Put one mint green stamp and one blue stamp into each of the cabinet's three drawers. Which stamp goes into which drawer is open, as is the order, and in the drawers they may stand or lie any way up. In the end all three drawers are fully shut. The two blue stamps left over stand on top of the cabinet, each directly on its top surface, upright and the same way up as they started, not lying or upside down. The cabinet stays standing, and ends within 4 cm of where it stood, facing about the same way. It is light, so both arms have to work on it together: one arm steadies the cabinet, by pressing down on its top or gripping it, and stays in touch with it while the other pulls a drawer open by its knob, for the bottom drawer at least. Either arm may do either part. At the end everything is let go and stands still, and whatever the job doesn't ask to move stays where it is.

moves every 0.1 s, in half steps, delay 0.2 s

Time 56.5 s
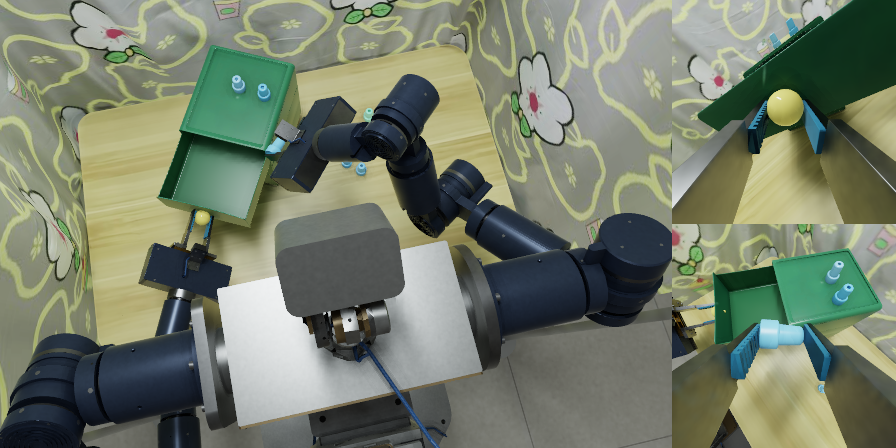C575 R471725346443577529546500589039e543729315 L431760322511519598583552480030e438733180

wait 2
R490506500e502500500
R460520497e500500502
R426542493502504498490e500500502
R405566493502508498490e499500504
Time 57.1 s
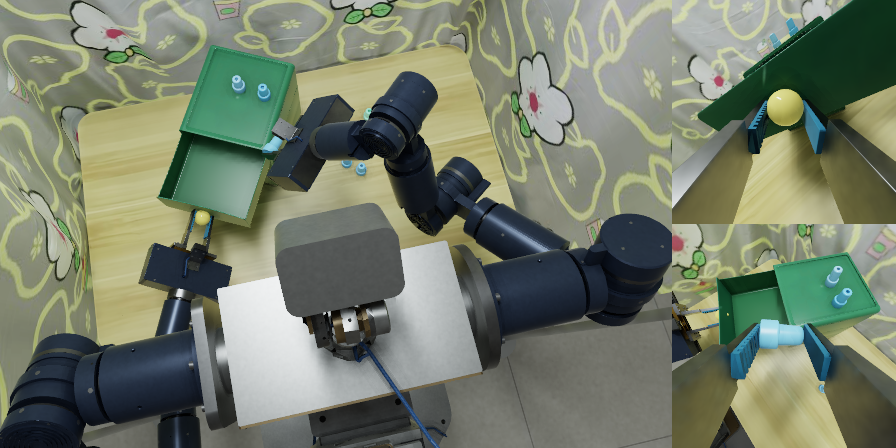C575 R469725346443577529546500589039e542728315 L431760322511519598583552480030e438733180

R398590496500510498490e501498506
R407610504500514498490e500498508
R427616516500518500490e502498511
R451604526500518502490e502498511
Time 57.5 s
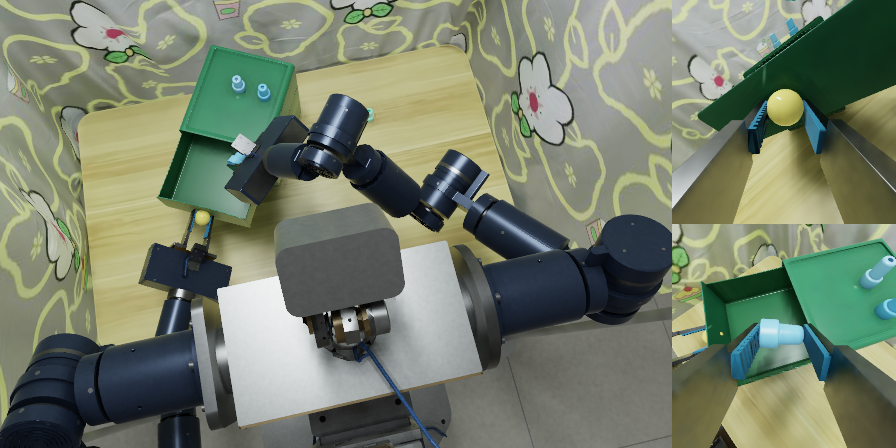C575 R450742345447578534553499585039e543728317 L431760322511519598583552480030e438733180

R468586532502514502490e502498509
R485552523502510500490e501498504
R496518509e498498502
hold
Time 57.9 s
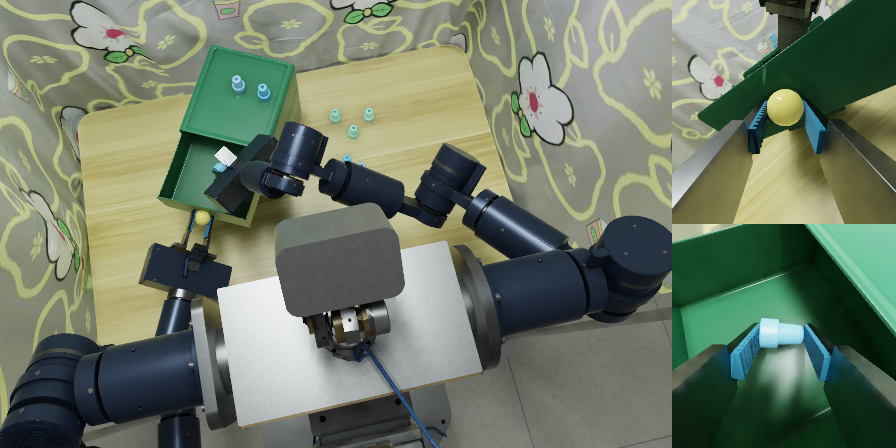C575 R440762350451577540563500578039e543728318 L431760322511519598583552480030e438733180

hold
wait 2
R498500500500500500514
R500500500500500500512
R500500500500500500508
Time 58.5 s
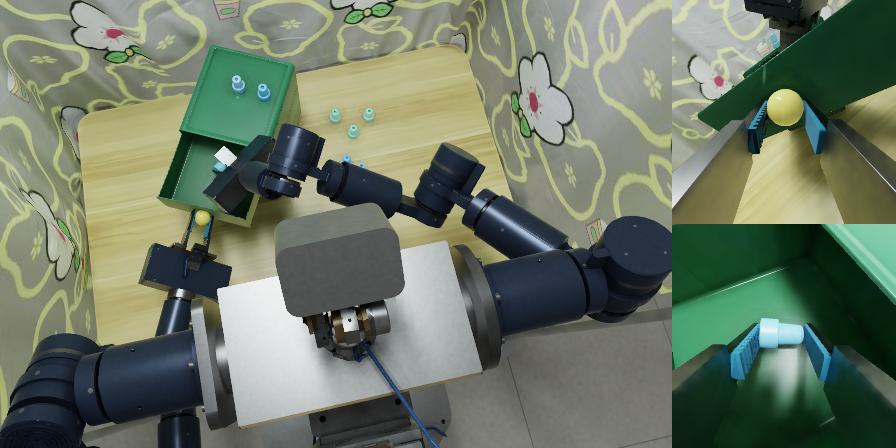C575 R440764351451577541564500577040e543727318 L431760322511519598583552480030e438733180

hold
hold
hold
R513458489
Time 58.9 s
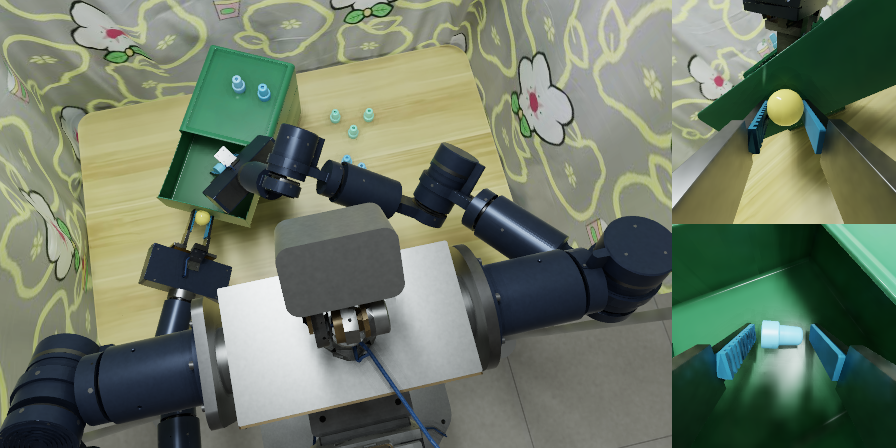C575 R439763351451577541564500577051e543727319 L431760322511519598583552480030e438733180

R526416477
R544412479
R559426483e507514495
R538462494e504518484
R509496498
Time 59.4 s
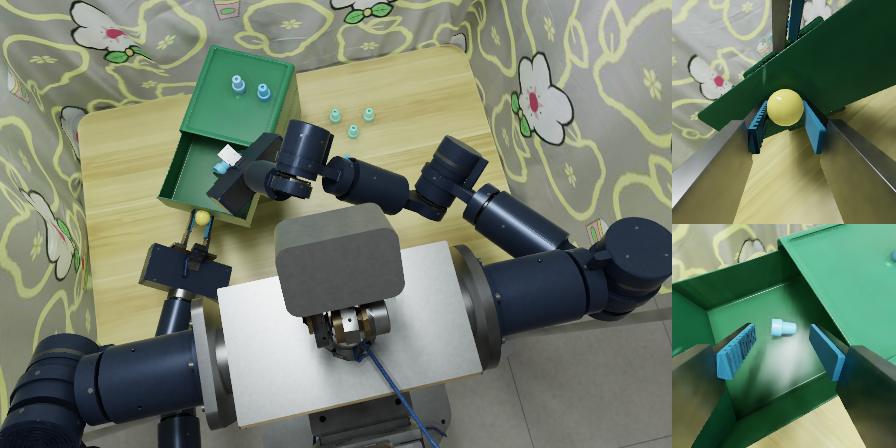C575 R446749346451577541563499578051e543725321 L431760322511519598583552480030e438733180

hold
hold
hold
R530472503500500500491
R562444506500500500491
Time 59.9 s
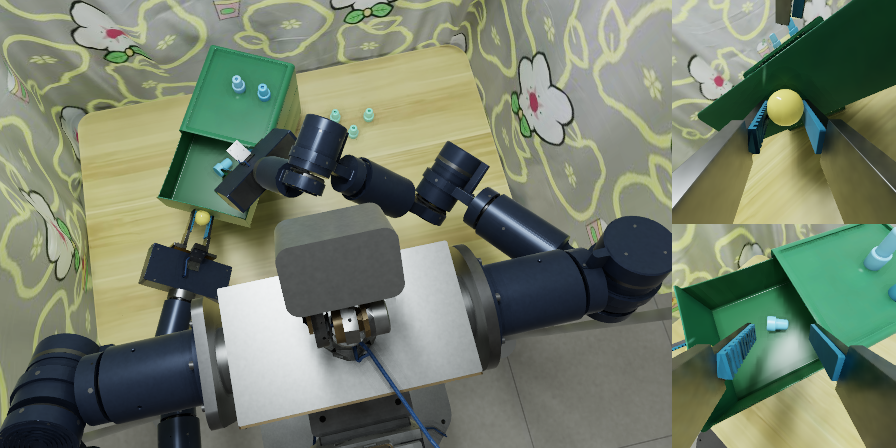C575 R449745346451577541564500577051e543726320 L431760322511519598583552480030e438733180

R543464508
R511492505e500506492
Re495506487
hold
